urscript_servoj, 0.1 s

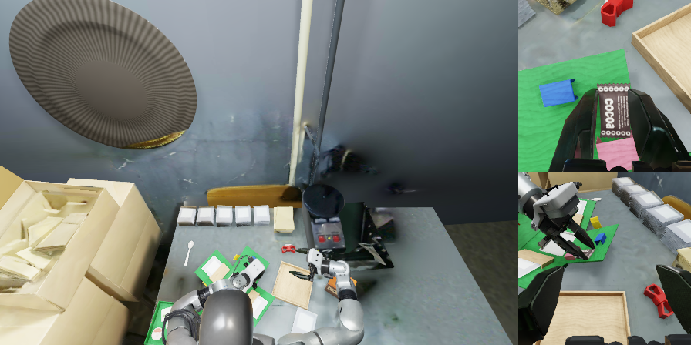R joints -39 -76 42 29 69 -21 73, 299 -207 159, 36 87 -35, 93 -38 2, 81. L joints -59 26 -59 -4 -56 41 22, 311 -77 57, 55 -59 -59, -78 -61 -13, 24. Camera -50 -46 1071, 66 -4 -75, -4 -100 1
servoj([-0.6877, -1.3280, 0.7297, 0.5036, 1.1976, -0.3742, 1.2828]) # right
rq_move(3) # right
servoj([-1.0351, 0.4591, -1.0347, -0.0706, -0.9723, 0.7173, 0.3788]) # left
rq_move(180) # left

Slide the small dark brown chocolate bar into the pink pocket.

servoj([-0.6866, -1.3280, 0.7298, 0.5044, 1.1983, -0.3745, 1.2828]) # right
rq_move(0) # right
servoj([-0.9661, 0.4204, -0.9546, -0.0772, -1.0616, 0.7330, 0.5088]) # left
rq_move(255) # left
